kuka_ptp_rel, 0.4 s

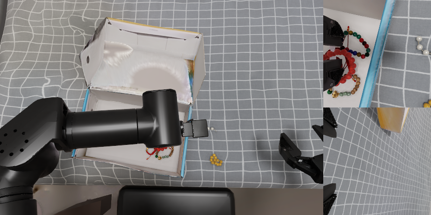R joints 23 -15 -33 -154 -7 73 39, 372 -345 188, 79 19 -59, 25 -97 2, 82. L joints -84 16 -101 -99 77 81 3, 370 46 44, 6 4 -100, -99 -8 -7, 25. Camera 292 9 856, 20 5 -98, 1 -100 -5

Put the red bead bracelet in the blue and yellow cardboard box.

L: PTP_REL {A1 -3.29, A2 -1.22, A3 -5.45, A4 1.31, A5 3.59, A6 -5.07, A7 0.61}
L: GRIP(0.0)
